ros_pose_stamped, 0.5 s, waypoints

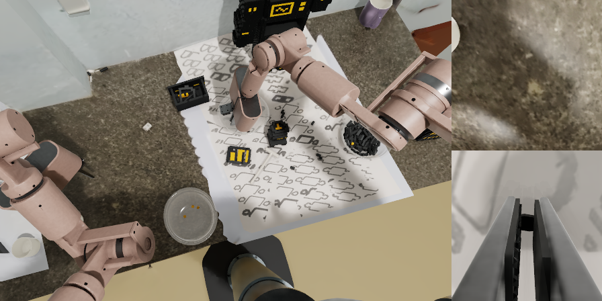R 547 -51 18, 2 16 -99, 100 -9 0, 5. L 424 407 122, 0 -2 -100, 66 -75 1, 82. Camera 214 64 833, 29 -7 -96, -25 -97 0
right_pose: {position: {x: 0.5474, y: -0.0507, z: 0.0180}, orientation: {x: -0.736, y: -0.672, z: -0.062, w: 0.054}}
right_gripper: {position: 0.0052}
left_pose: {position: {x: 0.4244, y: 0.4071, z: 0.1219}, orientation: {x: 0.935, y: 0.355, z: -0.003, w: 0.008}}
left_gripper: {position: 0.0816}

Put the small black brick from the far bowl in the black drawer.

right_pose: {position: {x: 0.5468, y: -0.0584, z: 0.0984}, orientation: {x: -0.736, y: -0.672, z: -0.060, w: 0.055}}
right_gripper: {position: 0.0000}
left_pose: {position: {x: 0.4243, y: 0.4070, z: 0.1217}, orientation: {x: 0.935, y: 0.355, z: -0.003, w: 0.007}}
